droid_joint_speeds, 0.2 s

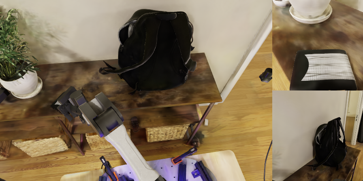R joints 30 158 91 37 -15 -8, 497 337 11, 58 65 -49, 74 -67 -1, 70. Camera -70 93 999, 54 -9 -84, -16 -99 1

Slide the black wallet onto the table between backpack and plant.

[0.10, 0.07, 0.18, -0.09, 0.32, 0.13, 0.06]
